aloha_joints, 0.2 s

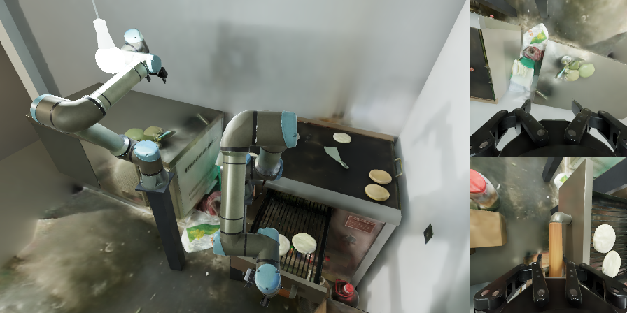R joints -85 -58 113 -127 -84 -71, -441 -431 72, 33 -9 -94, 91 -23 34, 43. L joints 73 -126 112 -104 -82 -14, 378 294 563, 48 0 -88, 0 100 0, 87. Camera -919 -368 1116, 77 13 -62, 16 -99 0
[1.282, -2.199, 1.958, -1.820, -1.439, -0.244, 0.99, -1.487, -1.016, 1.979, -2.217, -1.458, -1.241, 0.49]

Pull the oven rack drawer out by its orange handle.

[1.282, -2.199, 1.958, -1.820, -1.439, -0.244, 0.99, -1.497, -0.994, 1.935, -2.197, -1.462, -1.250, 0.48]
